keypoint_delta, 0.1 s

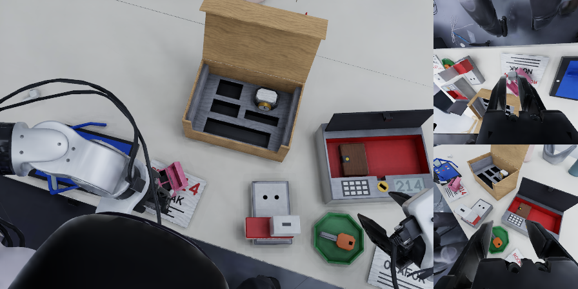R 223 540 83, -42 62 66, 85 2 53, 51. L -88 602 105, 32 95 -7, -88 32 35, 15. Camera 669, 0 95 31, 100 0 0

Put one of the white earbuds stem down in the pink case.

R500500500504500502496500498 L492498510534488482509493500
